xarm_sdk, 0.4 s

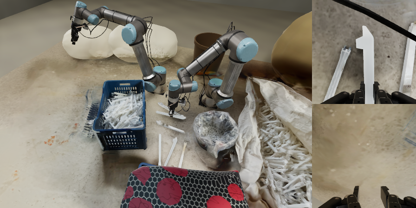R 122 -984 392, 31 -38 -87, 65 76 -10, 42. L 314 -20 55, 0 0 -100, 100 6 0, 17. Camera 1148 168 1066, -64 -25 -72, -36 93 0
right.set_servo_cartesian([122.2, -984.5, 392.0, -173.3, 28.6, 142.8])
right.set_gripper_position(410)
left.set_servo_cartesian([314.4, -20.5, 54.8, -179.8, -0.3, 93.5])
left.set_gripper_position(163)

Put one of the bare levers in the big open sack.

right.set_gripper_position(405)
left.set_servo_cartesian([328.0, -19.4, 65.2, -179.9, -0.1, 97.6])
left.set_gripper_position(2)
